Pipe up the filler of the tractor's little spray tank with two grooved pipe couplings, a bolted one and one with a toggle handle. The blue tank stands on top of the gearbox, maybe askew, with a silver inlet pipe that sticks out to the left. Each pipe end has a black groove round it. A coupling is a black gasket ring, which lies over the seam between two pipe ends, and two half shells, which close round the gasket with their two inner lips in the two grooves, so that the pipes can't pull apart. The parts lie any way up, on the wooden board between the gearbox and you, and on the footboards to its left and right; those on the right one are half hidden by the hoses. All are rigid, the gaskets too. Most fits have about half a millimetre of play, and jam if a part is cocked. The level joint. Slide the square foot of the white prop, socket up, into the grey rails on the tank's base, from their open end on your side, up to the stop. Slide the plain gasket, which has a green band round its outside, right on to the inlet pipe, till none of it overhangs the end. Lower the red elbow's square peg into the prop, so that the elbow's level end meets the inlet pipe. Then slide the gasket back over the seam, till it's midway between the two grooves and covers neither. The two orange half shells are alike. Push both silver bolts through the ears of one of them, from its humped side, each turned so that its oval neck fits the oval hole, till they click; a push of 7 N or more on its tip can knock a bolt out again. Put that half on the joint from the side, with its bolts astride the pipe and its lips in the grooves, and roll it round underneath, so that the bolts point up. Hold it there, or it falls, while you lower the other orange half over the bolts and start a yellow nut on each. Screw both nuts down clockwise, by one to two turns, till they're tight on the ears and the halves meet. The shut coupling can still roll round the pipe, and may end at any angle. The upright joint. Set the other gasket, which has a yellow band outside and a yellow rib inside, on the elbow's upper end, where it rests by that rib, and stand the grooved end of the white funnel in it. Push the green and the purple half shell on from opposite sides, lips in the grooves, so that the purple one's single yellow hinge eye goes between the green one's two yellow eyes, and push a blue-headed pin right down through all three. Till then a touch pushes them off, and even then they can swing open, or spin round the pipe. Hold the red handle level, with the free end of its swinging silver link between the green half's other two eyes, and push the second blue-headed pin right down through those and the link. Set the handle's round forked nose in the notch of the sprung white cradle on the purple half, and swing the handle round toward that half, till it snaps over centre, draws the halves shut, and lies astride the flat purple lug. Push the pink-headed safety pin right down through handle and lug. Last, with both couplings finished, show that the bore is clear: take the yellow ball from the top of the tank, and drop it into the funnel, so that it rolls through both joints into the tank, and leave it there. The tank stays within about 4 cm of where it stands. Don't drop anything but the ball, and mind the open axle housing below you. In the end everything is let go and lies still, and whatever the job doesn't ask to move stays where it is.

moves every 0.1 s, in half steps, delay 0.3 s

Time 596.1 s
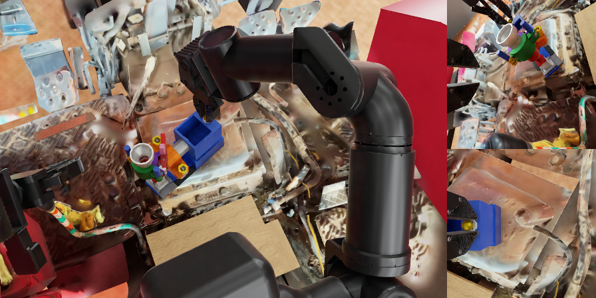C564 R493732388500600500570500429015e551626337 L430699341527571565407537499021e420597236

R478436480501476502490
R463440466501468502490
R450444451500464502490
R443444445500464500490
R445454446500470500490
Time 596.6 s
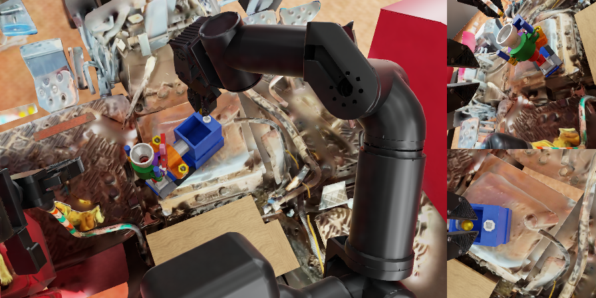C564 R489718383499600499581501442015e553621335 L430699341527571565407537499021e420597236

R448462452502474500490e489492493
R457470459502478500490e490498498
R452476453500476502490
R452480451500474500490
R457482459502476500490
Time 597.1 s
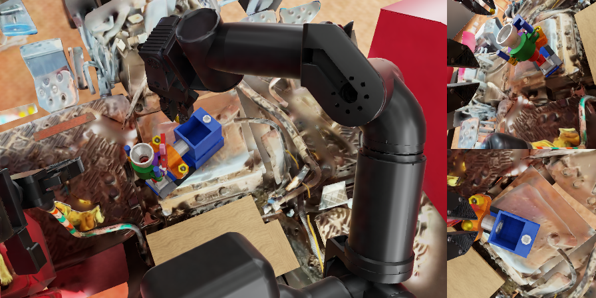C564 R476707371498600499593501464015e550618332 L430699341527571565407537499021e420597236

R459492463502478500490
R465500467502480499490
R468504470502482499490
R475504475500486498490e489516510
R484502488500492500490e499518514
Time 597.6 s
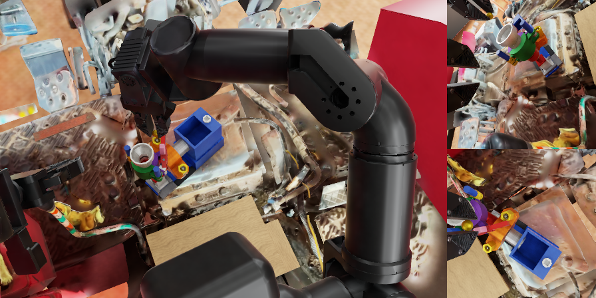C564 R465704360498600500599501485015e545617331 L430699341527571565407537499021e420597236

R486508488500494502490
R490510491500494500490
R491512487500494500490
R492510490500494500490
R494508492e500516510
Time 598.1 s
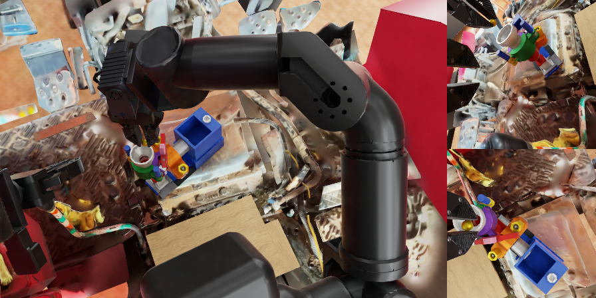C564 R461706356499600500600501493015e542620332 L430699341527571565407537499021e420597236

R492508492500496500490e499518512
R493510488498496500490
R494508490500496498490
R497504495
Re503506505
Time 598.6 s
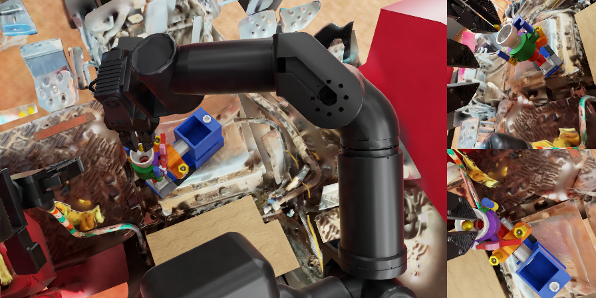C564 R459708354499600500600501497015e541622333 L430699341527571565407537499021e420597236

Re505506505
hold
hold
hold
hold
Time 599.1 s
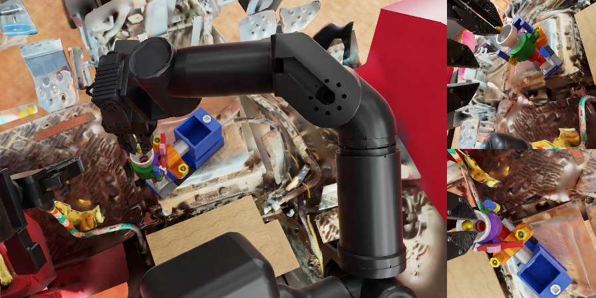C564 R459708354499600501600501498015e541623334 L430699341527571565407537499021e420597236

R502502500500500500518
R502500500500500500518
R500500500500500500516
R500500500500500500507
hold
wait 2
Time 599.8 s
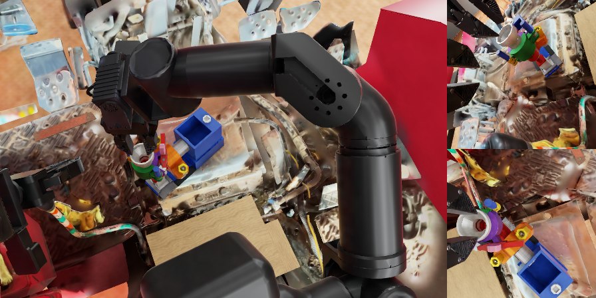C564 R459708353499600501600501498032e541623334 L430699341527571565407537499021e420597236

hold
hold
hold
hold
hold
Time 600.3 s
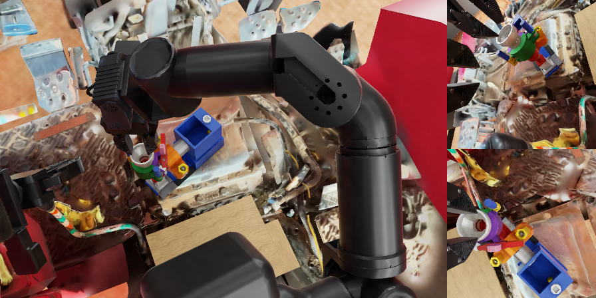C564 R459708353499600501600501498032e541623334 L430699341527571565407537499021e420597236

hold
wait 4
R500490500
R500478500
R507474481501498502500
R515478464501496502500
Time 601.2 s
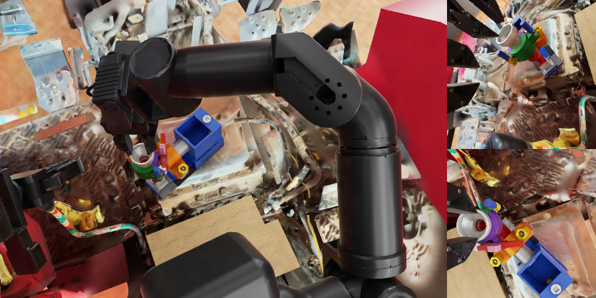C564 R459708353500600501600500498032e542622334 L430699341527571565407537499021e420597236

R523496446501494502500
R523510448
R522514452500496500500
R517512463
R512508476
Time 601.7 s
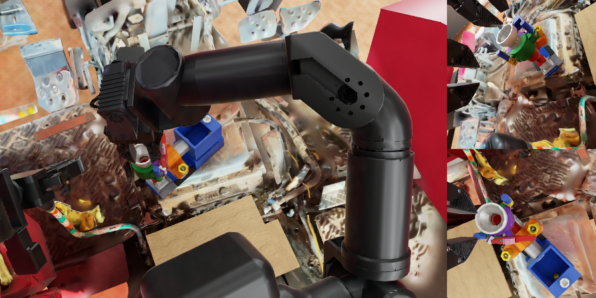C564 R463706344498600502600502501032e546618332 L430699341527571565407537499021e420597236

R509506480502498500500
R509506482e513504505
R509504482e513506507
R507504481
R504504484
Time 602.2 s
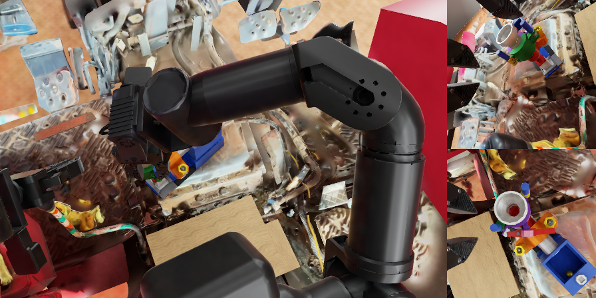C564 R466708338498600503600501502032e549616330 L430699341527571565407537499021e420597236

R503502486500498502500
R503502488
R505502489
R502502492
R499500496
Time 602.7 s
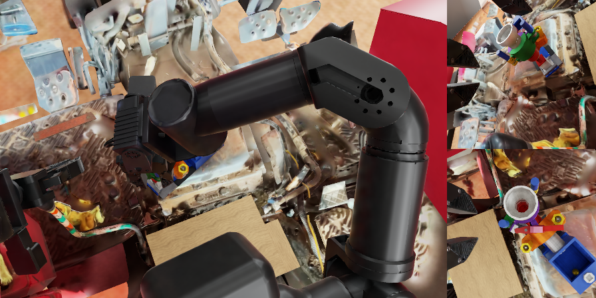C564 R468709334498600502600502503032e551616331 L430699341527571565407537499021e420597236

hold
hold
hold
hold
hold
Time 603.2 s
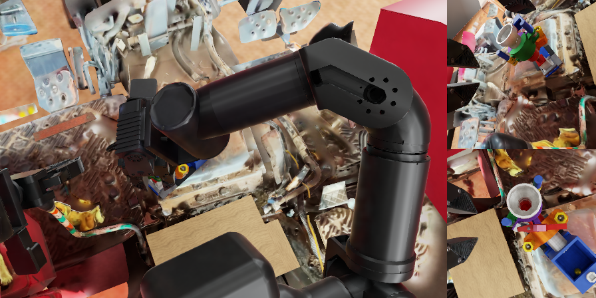C564 R468709333498600502600502503032e552616331 L430699341527571565407537499021e420597236

hold
hold
hold
hold
hold
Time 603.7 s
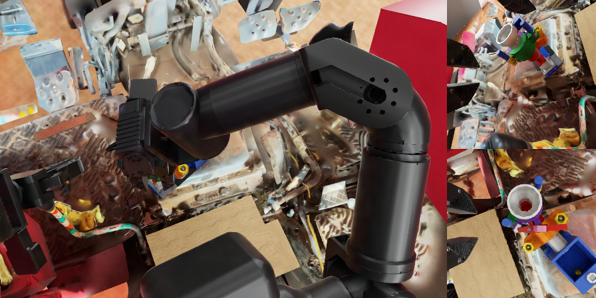C564 R468709333498600502600502503032e552616331 L430699341527571565407537499021e420597236

hold
hold
hold
hold
hold
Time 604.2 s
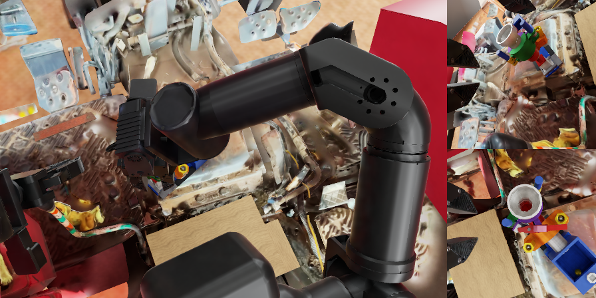C564 R468709333498600502600502503032e552616331 L430699341527571565407537499021e420597236

done
